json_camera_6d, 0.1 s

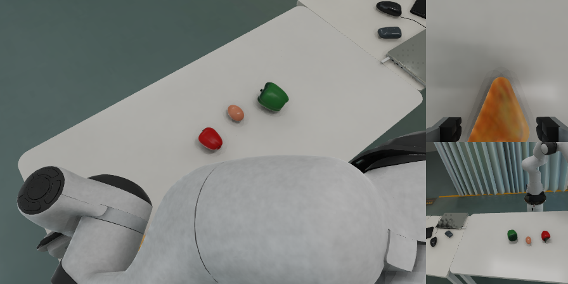R -235 193 625, 0 46 89, 82 -51 26, 66. Camera 755, 0 -46 -89
{"arm": {"position": [-0.235, 0.193, 0.625], "rotation": [-0.569, -0.731, 0.377, 0.822, -0.506, 0.260], "gripper": 0.066}}

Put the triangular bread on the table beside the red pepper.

{"arm": {"position": [-0.232, 0.205, 0.645], "rotation": [-0.563, -0.734, 0.378, 0.826, -0.501, 0.258], "gripper": 0.078}}
